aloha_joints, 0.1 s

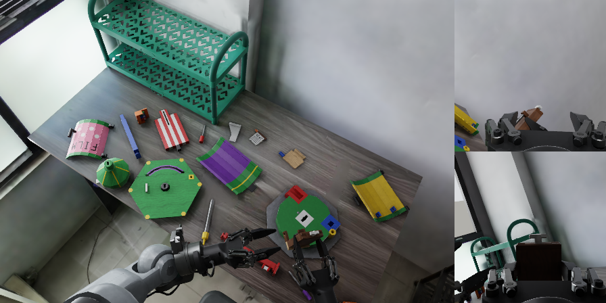R joints -77 58 -5 105 35 19 -11, 402 45 201, 70 71 8, 69 -65 -32, 60. L joints 94 -58 -26 -105 -62 -3 46, 346 104 236, 68 -70 21, -63 -41 66, 78. Camera 62 53 1073, 43 28 -86, 54 -84 0
[1.632, -1.017, -0.446, -1.839, -1.081, -0.061, 0.800, 0.88, -1.347, 1.010, -0.084, 1.832, 0.619, 0.323, -0.197, 0.67]

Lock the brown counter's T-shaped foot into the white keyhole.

[1.629, -1.100, -0.405, -1.732, -1.158, -0.102, 0.907, 0.89, -1.308, 0.977, -0.072, 1.798, 0.811, 0.299, -0.353, 0.22]
